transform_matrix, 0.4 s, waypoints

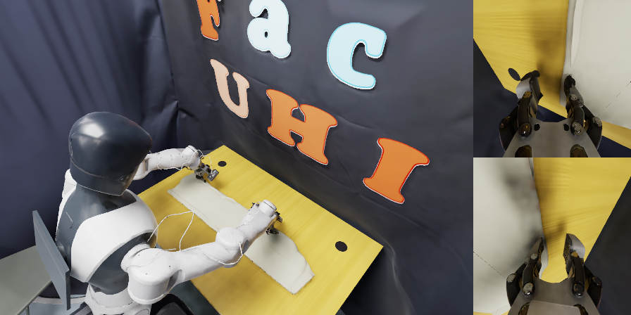R 673 -191 46, 50 11 -86, 86 3 51, 41. L 643 318 47, 42 -8 -90, -91 -4 -42, 44. Camera -106 -716 1264, 53 55 -64, 72 -70 -1
right matrix: -0.075 0.862 0.502 0.673 0.994 0.025 0.105 -0.191 0.078 0.507 -0.859 0.046; gripper: 0.041
left matrix: 0.001 -0.907 0.420 0.643 -0.996 -0.038 -0.079 0.318 0.088 -0.419 -0.904 0.047; gripper: 0.044

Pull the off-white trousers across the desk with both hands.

right matrix: -0.074 0.868 0.490 0.672 0.994 0.027 0.102 -0.190 0.075 0.495 -0.866 0.035; gripper: 0.042
left matrix: -0.006 -0.909 0.417 0.639 -0.995 -0.035 -0.092 0.318 0.098 -0.415 -0.904 0.034; gripper: 0.043
